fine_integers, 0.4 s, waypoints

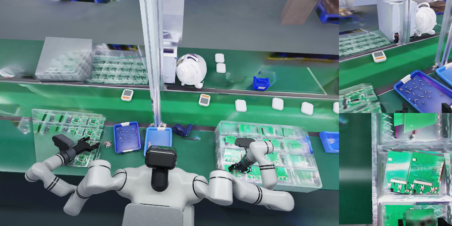R 182 -411 118, 0 5 -100, 4 -100 -5, 62. L 240 404 215, 74 -35 -58, -43 -90 0, 62. Camera -197 -40 1251, 54 3 -84, 8 -100 2
18155,-41140,11806,-30916,-584,-76,6200,24048,40439,21529,25683,-5787,13188,6200

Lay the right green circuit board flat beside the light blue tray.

18115,-41220,11171,-30910,-532,-33,6200,24048,40438,21529,25683,-5787,13188,6200
